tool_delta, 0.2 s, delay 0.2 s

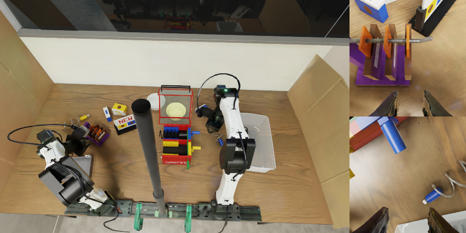R 199 830 460, -11 99 -8, 50 12 86, 37. L -416 885 413, 35 71 61, 87 0 -49, 24. Camera 1008, 2 84 54, 100 -2 0

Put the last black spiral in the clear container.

R595456524489492455498 L500500500500500500501
